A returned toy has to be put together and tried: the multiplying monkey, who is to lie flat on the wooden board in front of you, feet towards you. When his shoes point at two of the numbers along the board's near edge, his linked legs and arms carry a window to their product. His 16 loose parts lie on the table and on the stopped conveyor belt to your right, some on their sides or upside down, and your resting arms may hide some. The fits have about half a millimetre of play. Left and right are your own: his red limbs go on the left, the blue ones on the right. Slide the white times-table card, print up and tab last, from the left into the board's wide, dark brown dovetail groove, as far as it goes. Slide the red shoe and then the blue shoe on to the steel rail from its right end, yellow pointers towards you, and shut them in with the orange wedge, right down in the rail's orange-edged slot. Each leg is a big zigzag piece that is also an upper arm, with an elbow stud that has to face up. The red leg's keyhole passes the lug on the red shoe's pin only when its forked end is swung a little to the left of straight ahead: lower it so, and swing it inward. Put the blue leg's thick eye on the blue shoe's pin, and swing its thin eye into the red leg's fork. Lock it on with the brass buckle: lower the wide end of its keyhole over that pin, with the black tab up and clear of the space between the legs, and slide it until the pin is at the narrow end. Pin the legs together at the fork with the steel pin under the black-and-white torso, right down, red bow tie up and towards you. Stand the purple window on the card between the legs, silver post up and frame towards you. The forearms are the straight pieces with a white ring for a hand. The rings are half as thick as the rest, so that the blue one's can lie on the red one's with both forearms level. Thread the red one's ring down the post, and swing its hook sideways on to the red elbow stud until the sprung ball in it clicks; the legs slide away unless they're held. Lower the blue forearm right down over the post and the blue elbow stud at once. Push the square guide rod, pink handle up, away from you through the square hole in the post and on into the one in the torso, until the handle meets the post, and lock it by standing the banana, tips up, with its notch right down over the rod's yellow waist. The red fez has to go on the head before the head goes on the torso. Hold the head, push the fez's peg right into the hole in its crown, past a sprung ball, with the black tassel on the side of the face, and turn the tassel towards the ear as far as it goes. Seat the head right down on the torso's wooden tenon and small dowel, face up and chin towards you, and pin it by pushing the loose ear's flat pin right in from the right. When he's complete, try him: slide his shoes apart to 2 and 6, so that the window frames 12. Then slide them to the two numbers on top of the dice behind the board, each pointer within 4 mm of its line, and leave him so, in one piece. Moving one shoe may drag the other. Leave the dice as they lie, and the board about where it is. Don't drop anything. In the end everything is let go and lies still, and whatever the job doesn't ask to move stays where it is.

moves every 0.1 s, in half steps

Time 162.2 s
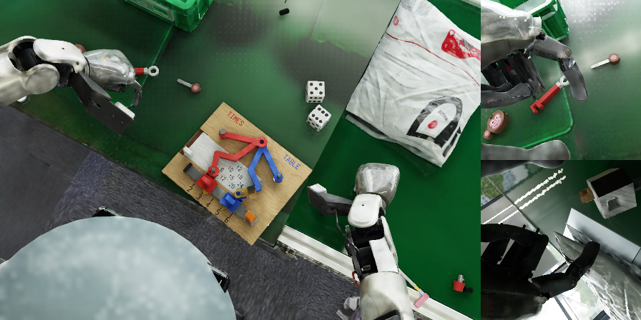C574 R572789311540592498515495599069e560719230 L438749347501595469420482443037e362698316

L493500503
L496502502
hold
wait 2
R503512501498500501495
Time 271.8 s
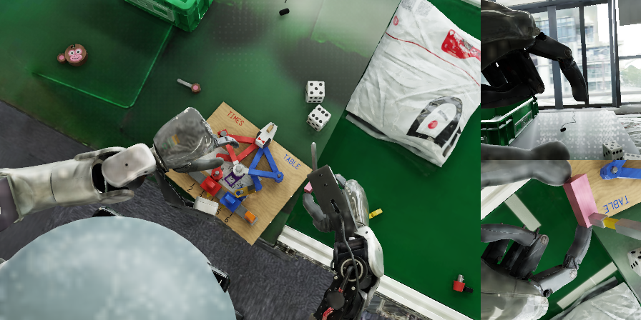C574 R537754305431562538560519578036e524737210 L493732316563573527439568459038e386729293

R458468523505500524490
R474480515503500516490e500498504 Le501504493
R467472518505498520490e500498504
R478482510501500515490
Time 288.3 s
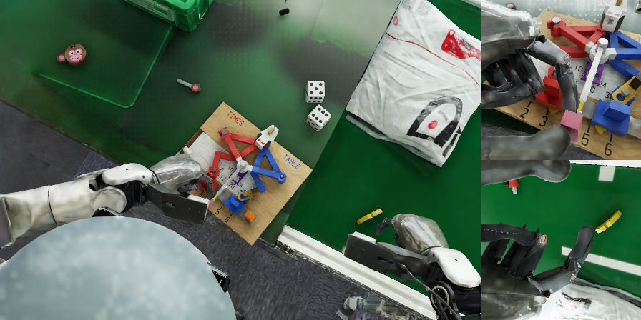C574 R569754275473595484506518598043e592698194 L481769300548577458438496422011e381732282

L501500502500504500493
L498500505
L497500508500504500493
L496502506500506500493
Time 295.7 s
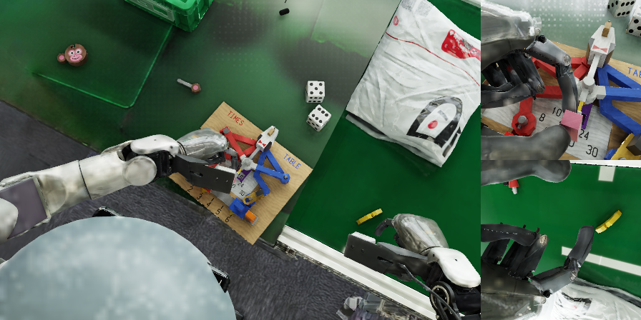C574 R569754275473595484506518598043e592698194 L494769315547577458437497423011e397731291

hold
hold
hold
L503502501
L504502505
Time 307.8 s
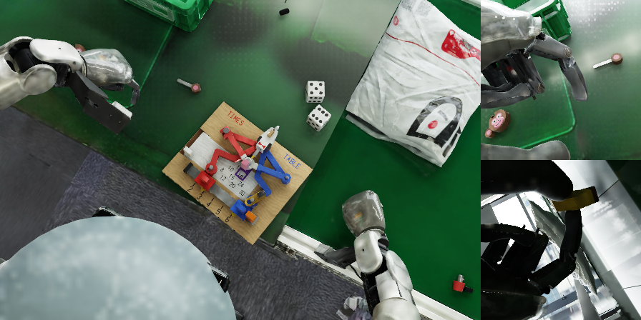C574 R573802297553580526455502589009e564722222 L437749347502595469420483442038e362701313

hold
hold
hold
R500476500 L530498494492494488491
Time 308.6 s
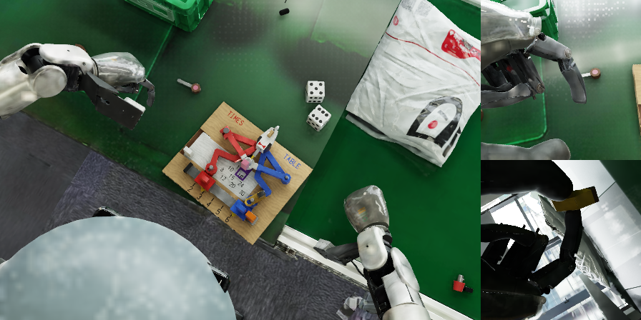C574 R570792298548584525457498590009e571719217 L449747345520590461423490437034e366706312

R467456514501508535496 L572498483480486472500
R470464517501510535496 L572498483482486471500
R482484509501506520496 L544498490489492483500
R479484508501504520496 L541498489488492484500
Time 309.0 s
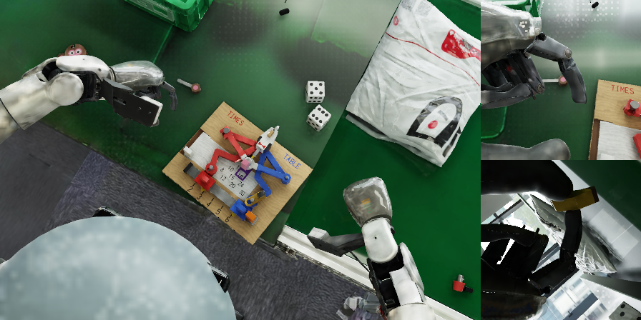C574 R565786301531592524463489592009e572718216 L460747343538580454427495432034e372713310

R466476512500508533496 L559494489483486475500
R476482510502506521496 L543500488489492483500
R473486509501504520496 L543500488489492483500
R463478511500508531496 L560496491483488475500
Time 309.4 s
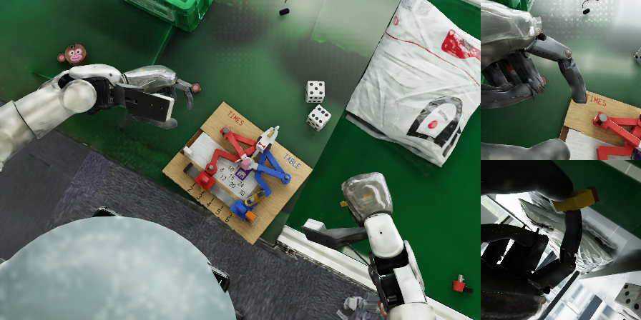C574 R560781304513596523471481594008e572719216 L470746341553569451432499427034e378718307

R473484509502504521496 L545498487487494482500
R473486509502504521496 L543498488489492483500
R464476513500508533496 L559494489485486474500
R475484508499506521496 L542498486487492482500e528514489
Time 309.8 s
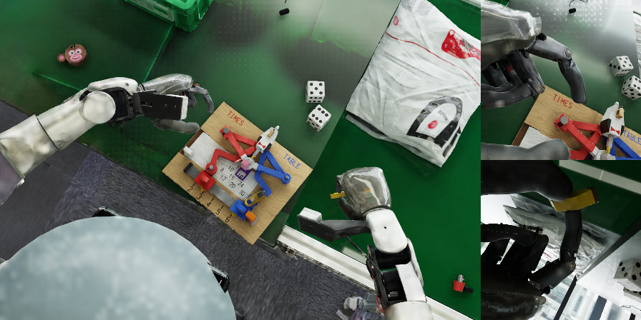C574 R554776306496597524479475595008e570720216 L481745339566555449437502422034e386723303

R473486509499504521496 L543498488488492484500e531512490
R464478513500508533496 L558496492486488476500
R473486509502506521496 L545496487489494481500
R472486507500504522496 L545498487488492484500
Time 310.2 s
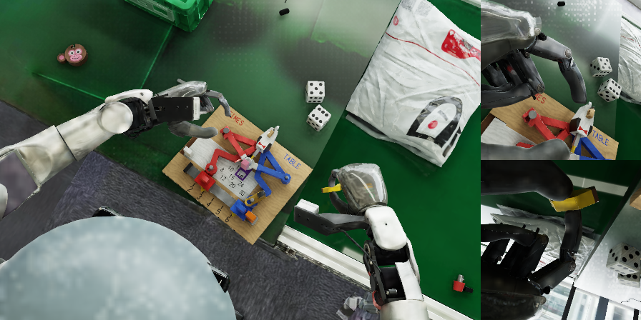C574 R549772309483595525487472595008e569721217 L489744337574544449442503419034e392725301

R464476513500508533496 L559494489484488477500
R474486510501504520496 L544496485487494482500
R472488507499504521496 L514500493495498494500
R466476512500508533496
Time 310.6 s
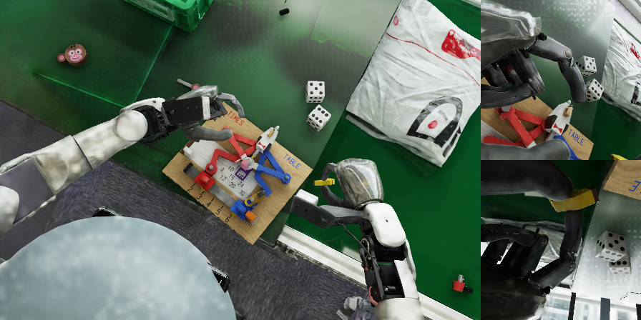C574 R544767312464589528499470595008e566722218 L496744335581532450447503415034e399728298

R456470515500508538496
R454474515500508538496
R455472517500508538496e461522503
R454472515500508538496
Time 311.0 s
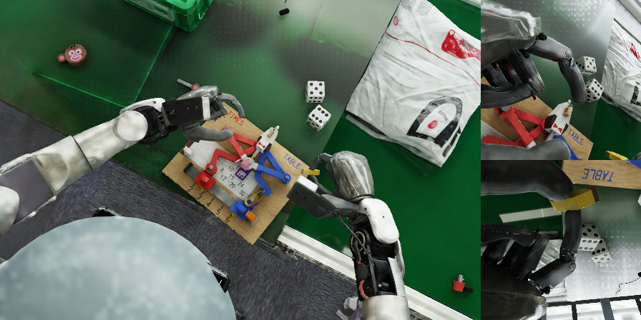C574 R537761315446578531511470595008e561725219 L496744335581532450447503415034e399728298

R452474515501510539496
R452474515501510539496
R454472515501508539496
R454472515500508538496
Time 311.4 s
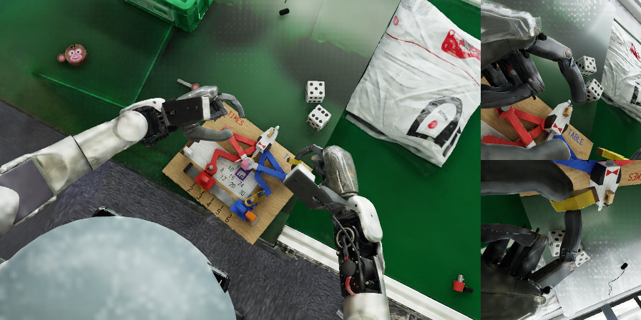C574 R528753319427557538528475593008e553729220 L496744335581531450447503415034e399728298

R454472515500508538496
R452472516500508538496
R455472517501508539496
R454472515501508539496
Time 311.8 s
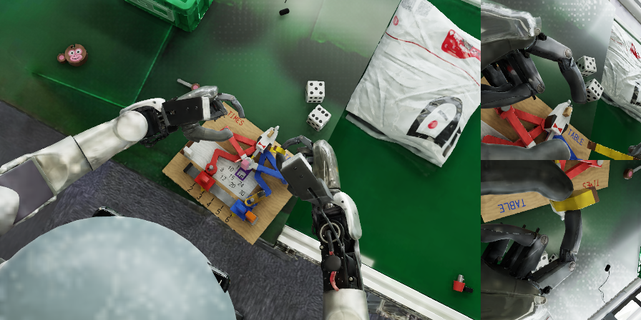C574 R519746323417534543540483590008e545731222 L496744335581531450447503415034e399728298

R469484509500506522496
R472488507498504519496
R474482510501506524496
R469482510501506524496
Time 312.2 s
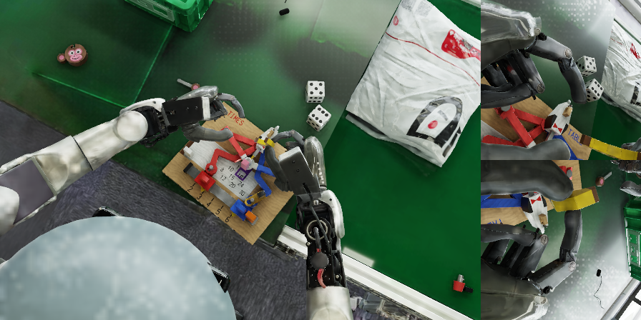C574 R514742325414520547546490588008e539732223 L496744335581531450447503415034e399728298

R480492505500502513496
R486496502499502512496
R487494504500502513496
R482494504499502512496
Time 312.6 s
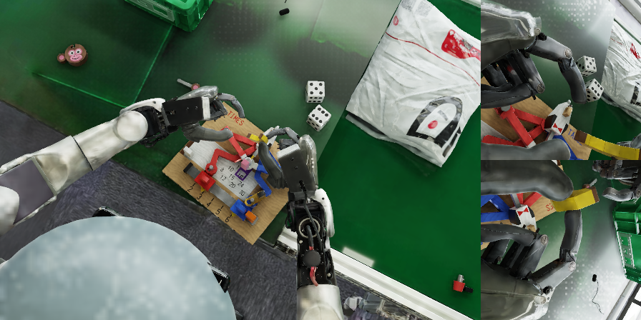C574 R512740326413512549548494587008e535732223 L496744335581531450447503415034e399728298

R487494504500502509496
R488494503500502509496e501498502
R490496503500502509496e504498503
R492498502498502505496
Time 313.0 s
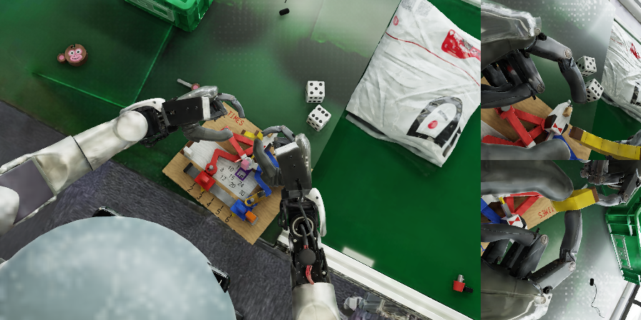C574 R509739327414507550550496587008e534732224 L496744335581531450447503415034e399728298

R493496503499502507496
R491496500
R495500498
R497502499
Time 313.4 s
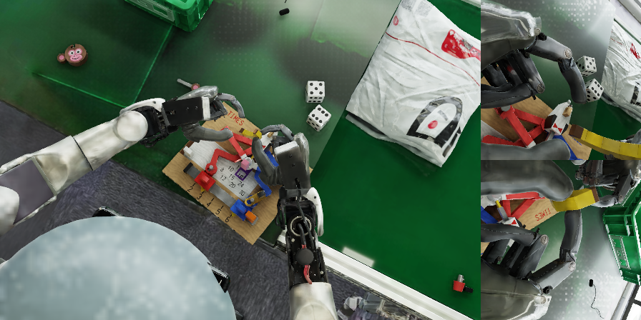C574 R509738328414504551551498586008e533732224 L496744335581531450447503415034e400728298

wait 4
L511504495501500502492
L522508490501500502492
L523508487
L518504491
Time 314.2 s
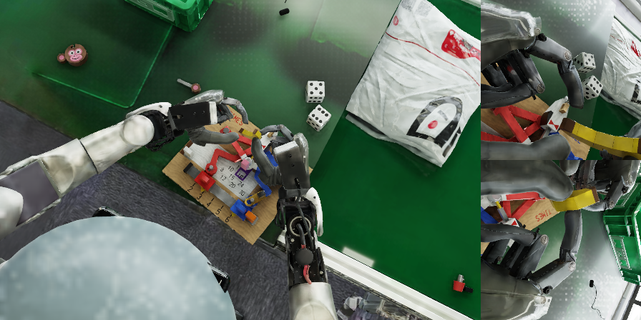C574 R509738328414504551551498586008e533732224 L499746334581532451447503415026e402728297

L514502493
L513502494
L511502495
L511502495
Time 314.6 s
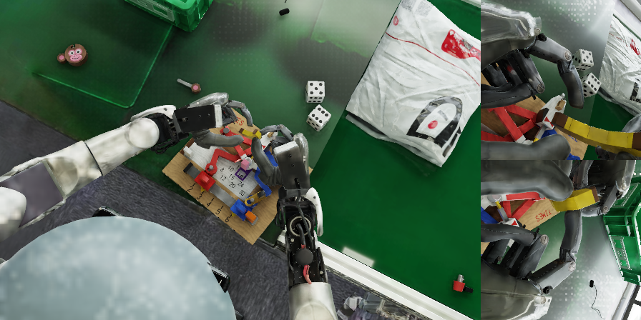C574 R509738328414504551551498586008e533732224 L501746333581532451447503415026e404728297

L507500497
L507500497
L509500496
L506500495
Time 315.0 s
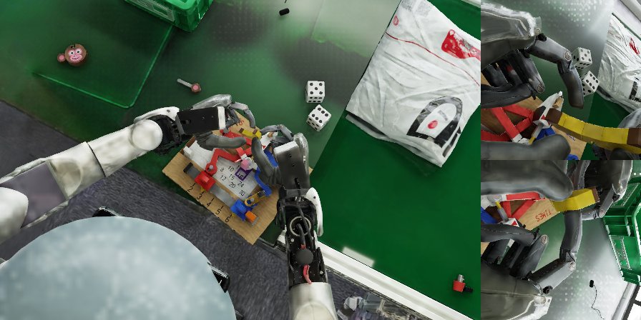C574 R509738328414504551551498586008e533732224 L503747332581532451447503415026e405728296

L504500498500502500477
L502500499500502500477
L500498500500502500495
L500498500500502500495
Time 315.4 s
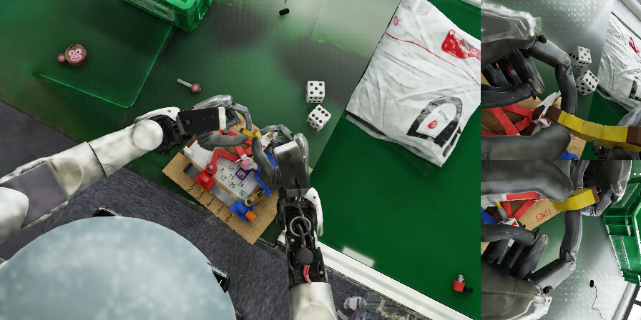C574 R509738328414504551551498586008e533732224 L503747332580532450446503416009e405728296

L500498500500500500495
hold
hold
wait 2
R500502500500500500518
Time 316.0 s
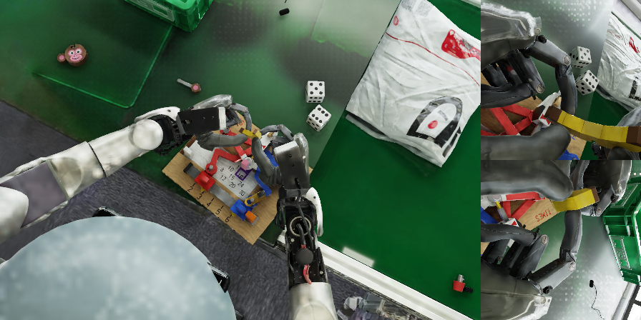C574 R509738328414504551551498586009e533732224 L503747332580532450446503416009e405728296

R500502500500500500518
R500502500500500500510
hold
hold
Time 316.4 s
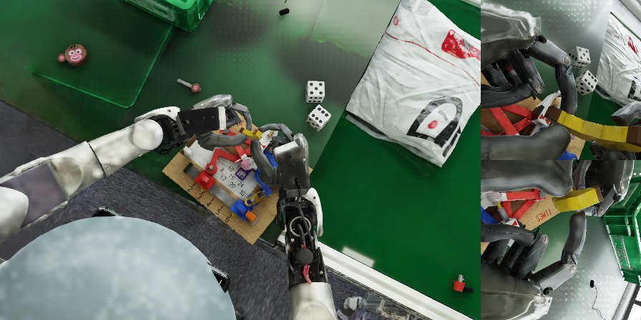C574 R509738328414504551551498586017e533732224 L503746332580532450446503416009e405728297

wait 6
R515498490 L497518499505500515495
R532498480 L494534496509500531495
R549504472498500496500 L494534496510500535495
R552506470 L496530497512502534495
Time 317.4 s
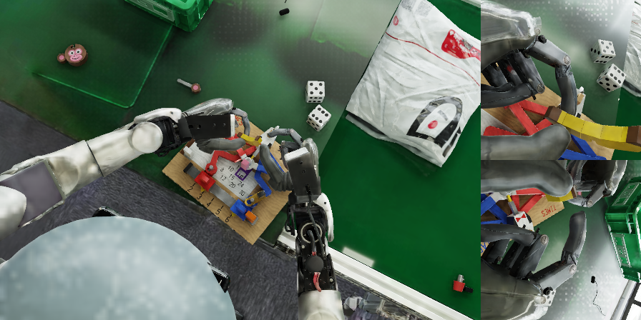C574 R514737324413505550550498587017e538733220 L502754331572552453447496415009e404727298

R555512462492496484521 L498524496516504532495
R557518452486490471521 L499518498519504531495
R540514467490494480511 L500508500512504516495
R539514470490494480500 L503506501512504516495
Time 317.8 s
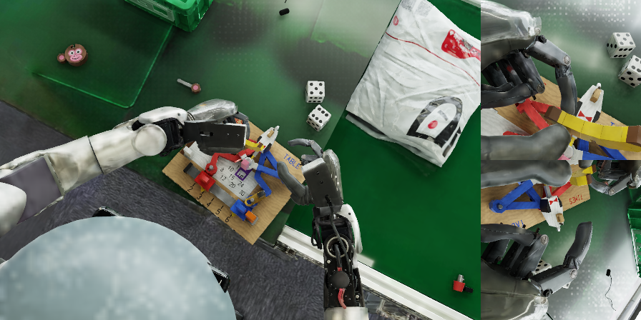C574 R523739318413518545546497589036e546733214 L502757331561567457447495416009e404726300

R543516459487488473500 L501512502519506526495
R559518452486488467500 L503506501523508529495
R560516453486488467500 L504504503525508528495
R558516454486488467500 L505504502524508526495
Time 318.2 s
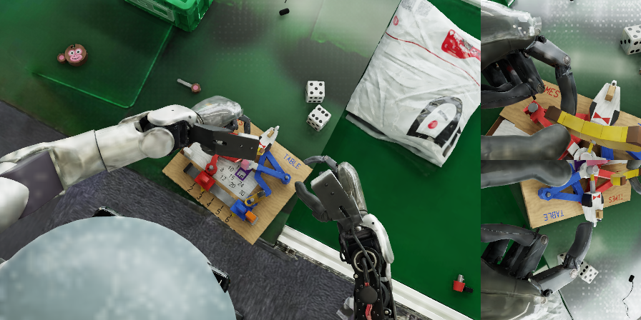C574 R532743308415542533535498594036e559730207 L501761331541586468444496417009e406724303

R558514454485488465500 L507506501524510526495
R558514454485488465500 L509510500524510526495
R558514454486488467500 L508514503524508526495
R558514454486488467500 L504526500515506517495
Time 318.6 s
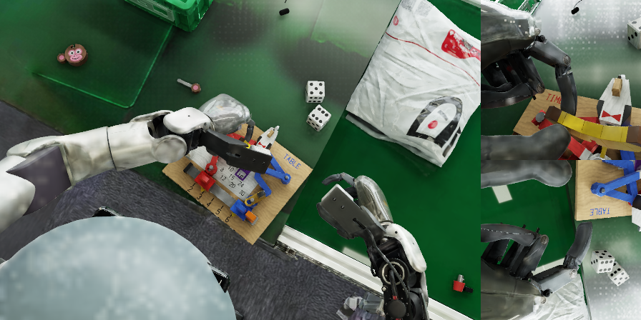C574 R542746298425564519525501597036e570724201 L502764332522596481440498420009e411721306

R558514454486488467500 L504536500508504507495
R558512454486488467500 L502526499
R556512455486488467500 L503508496
R556512455486488467500 L503498496e505508487
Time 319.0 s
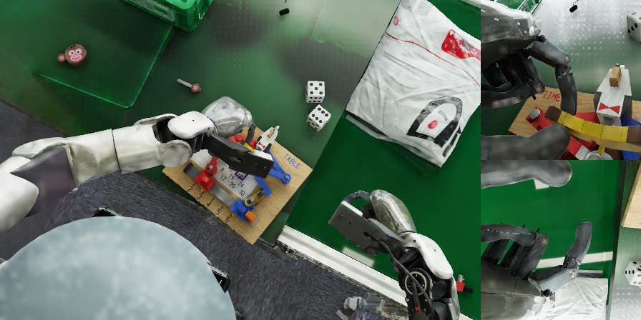C574 R551749290439579507518505598036e578718197 L502768332520597484439499421009e413721305

R556512455486488467500 Le504510485
R536504474492494479500 L504500494
R531502476494494483500 L503500496
R533508471490492480500
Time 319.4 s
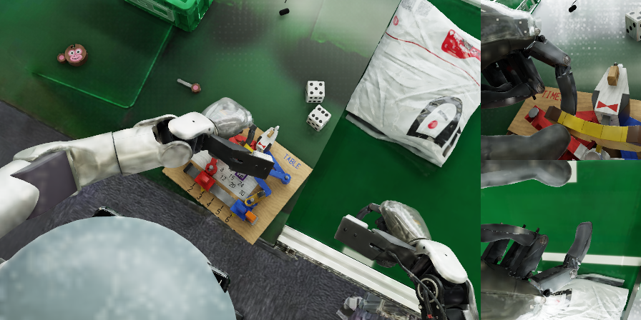C574 R560752282455589495512511599036e583713195 L503768331520597483439499421009e413722303

R535508472490492480500
R522502485497496488500
R519500489497496490500 Le504510485
R518502487495496489500 Le505510482
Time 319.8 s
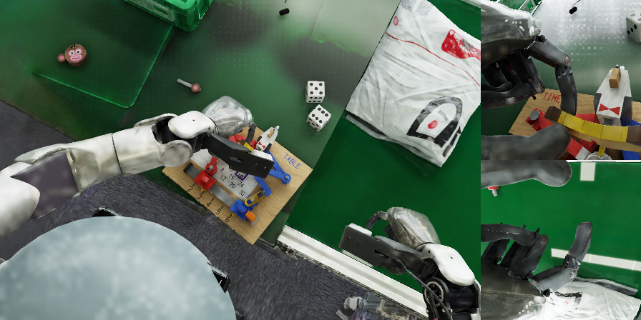C574 R564753278463593490509514599036e585710193 L503768332520597484439499421009e413723302

R518502487495496489500
R516502488497498490500
R513500489498498492500
R511502490497498495500
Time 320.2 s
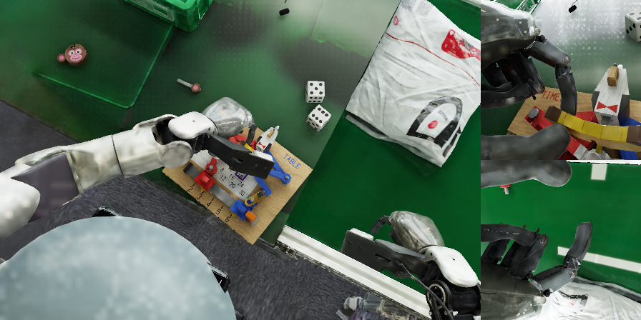C574 R566753276469594488508516598036e586708193 L503768331520597483439499421009e413723302

R511502490497498495500
R512502492497498495500 Le506510484
R512500492497498495500 Le507510481
R509500496
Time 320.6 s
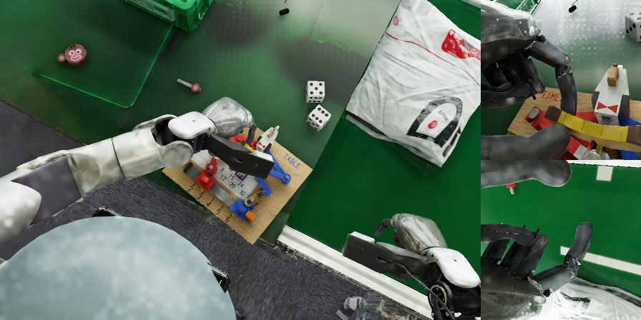C574 R568754275472595485507517598036e587707192 L503768331520597483439499421009e414724299

R505498497
hold
hold
hold
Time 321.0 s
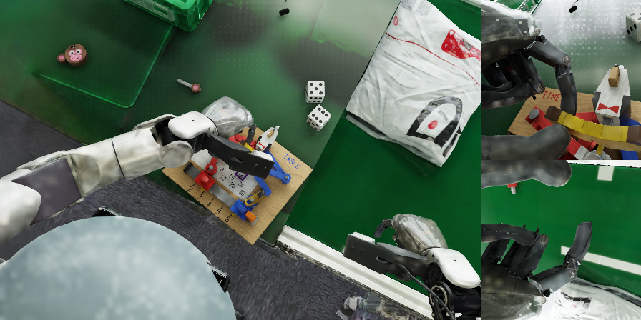C574 R568754275472595485506517598036e587707192 L503768332520597484439499421009e414725299

hold
hold
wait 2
L499504498
L499508498
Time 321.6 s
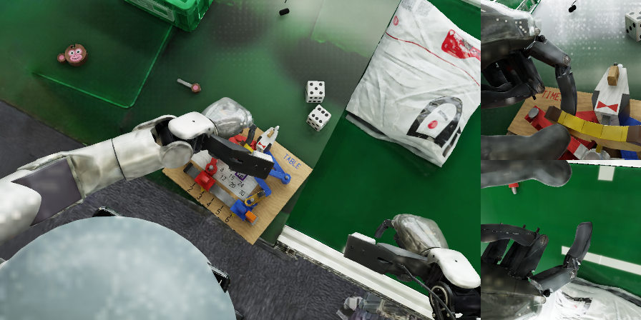C574 R568754275473595485507517598036e587707192 L503769331520597483439499421009e414725299

L499508498
L499508498
L498510496
L498508496e505508487
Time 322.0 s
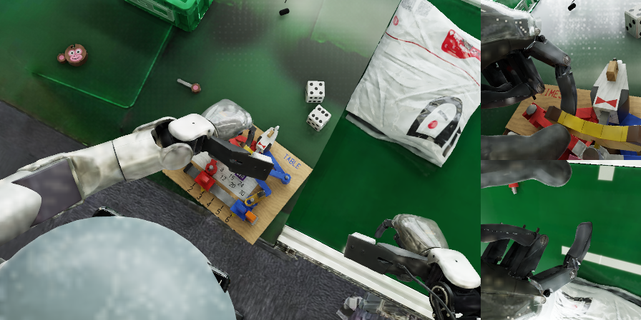C574 R568754275473595485507517598036e587707192 L502770331520597484439499421009e414725298

L499504498e505506487
hold
hold
hold
L498506501
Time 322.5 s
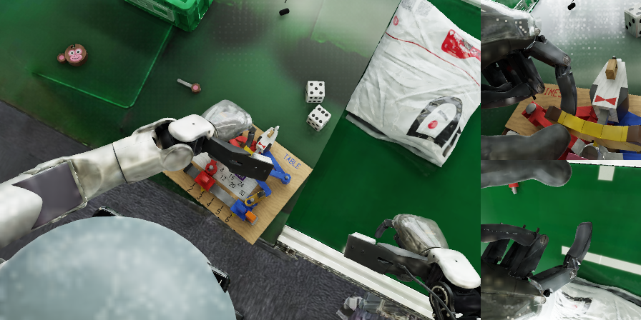C574 R568754275473595485507517598036e587707192 L502770331520597483439499421009e415726297

L497508499
L497506499
L498504501
L500504500
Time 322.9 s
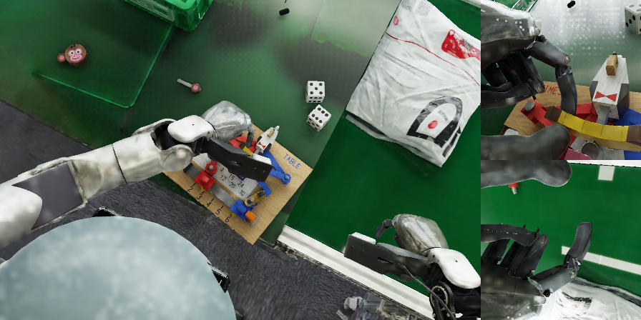C574 R568754275473595485507517598036e587707192 L502771331520597483439499421009e415726297

L502502499
L500502500
L497502504e504504489
L498502501e505506487
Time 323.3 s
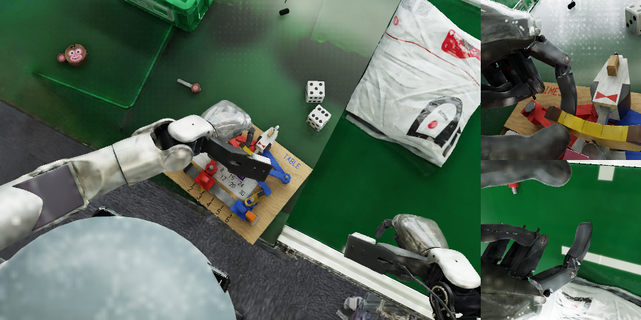C574 R568754275473595485507517598036e587707192 L502772331520597484439499421009e415726296

L502502495
L499502498
L496500502
L499502503
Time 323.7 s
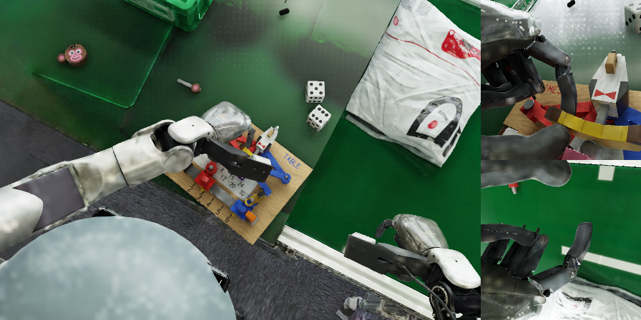C574 R568754275473595485507517598036e587707192 L502772330520597483439499421009e415727295

hold
L503500501
L505498502
L502500504
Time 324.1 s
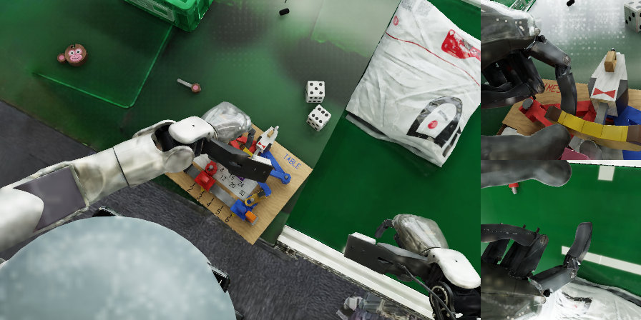C574 R568754275473595485507517598036e587707192 L502772330520597483439499421009e416727295

L499500503
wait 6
L500502500
L500504500
L498506501
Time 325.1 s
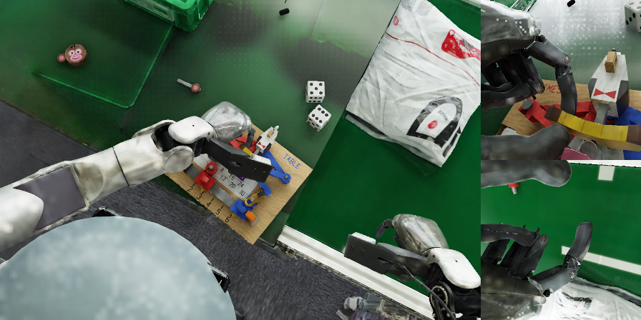C574 R568754275473595485507517598036e587707192 L502773331520597483439499421009e416727295

L500506500
L500504500
hold
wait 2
L500502500500500500519
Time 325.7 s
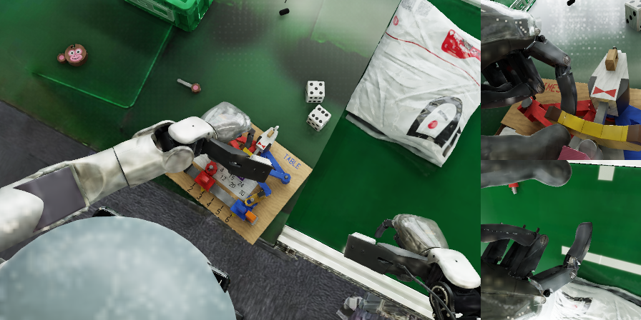C574 R568754275473595485507517598036e587707192 L502773331520597484439499421009e416727295

L500502500500500500519
L500500500500500500511
hold
hold
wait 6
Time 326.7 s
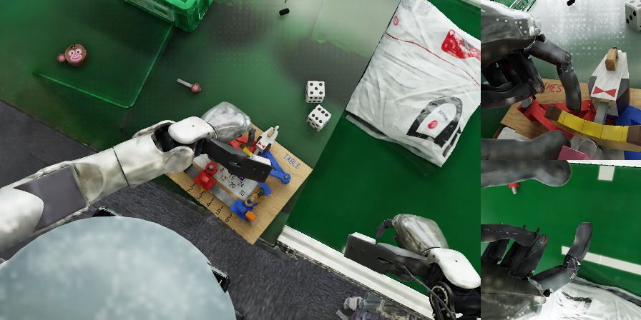C574 R568754275473595485507517598036e587707192 L502773331520597484439499421019e416727295

R523518493499502489519 L498488501
R548534488499504480519 L496476502
R558544481498506479510 L494470505
R535530485498504486500 L493484503
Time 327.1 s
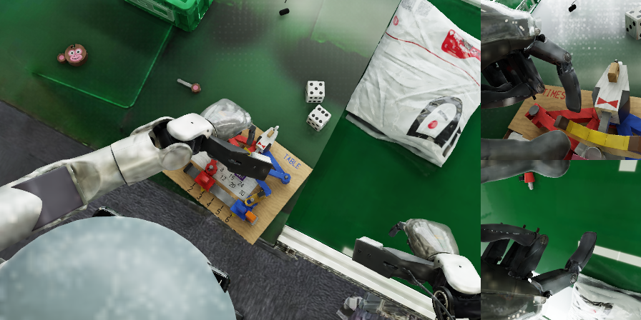C574 R577759273484598486512516598052e588706190 L502768331520596484439500421019e414727296

R533530486498504486500 L475484508499502503522
R547538486499504480500 L453480514497504504522
R557546479498506479500 L445474520497504504511
R532530484498504487500 L462486514
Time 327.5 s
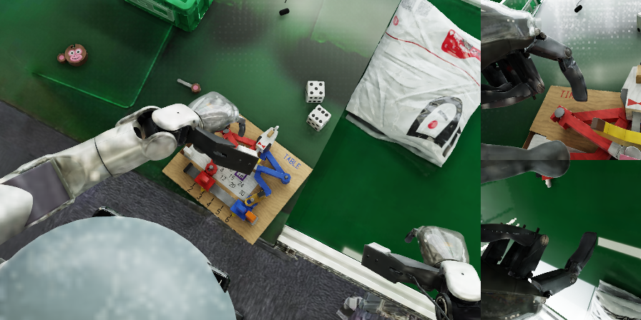C574 R586766270497599486517514598052e587706189 L495764333518597481436497423037e407727298

R532530484498504487500 L456490515499504503500e471504501
R546538485499504480500 L440488514497508504500e455504504
R553546481496506478500 L427486520497506504500
R533532486498504486500 L450492515
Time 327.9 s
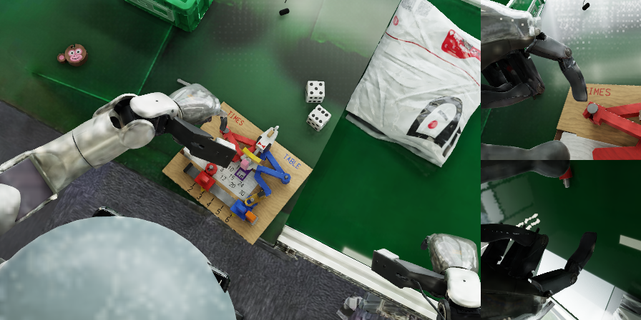C574 R596772268510598485522512597052e587707188 L484761336516596479433495426037e399727299

R530532488498502487500 L450492515498504505500
R544540485500504482500 L438486514495508504500
R549544483499506480500 L427482524497506504500
R530532488498504487500 L450492515
